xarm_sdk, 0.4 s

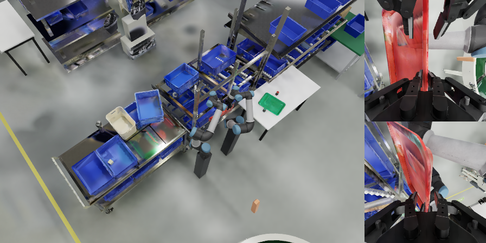R 147 -134 1071, -13 46 -88, -92 29 28, 38. L 164 -47 1043, -54 -6 -84, -81 30 50, 10. Camera -705 1328 3835, 34 -30 -89, -65 -76 1
right.set_servo_cartesian([146.8, -133.8, 1070.7, 162.3, 22.5, -114.5])
right.set_gripper_position(382)
left.set_servo_cartesian([164.1, -46.9, 1043.1, 149.4, -12.3, -103.4])
left.set_gripper_position(97)

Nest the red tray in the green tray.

right.set_servo_cartesian([145.0, -130.5, 1064.7, 162.4, 22.5, -114.4])
right.set_gripper_position(383)
left.set_servo_cartesian([164.1, -46.8, 1043.1, 149.4, -12.3, -103.4])
left.set_gripper_position(2)
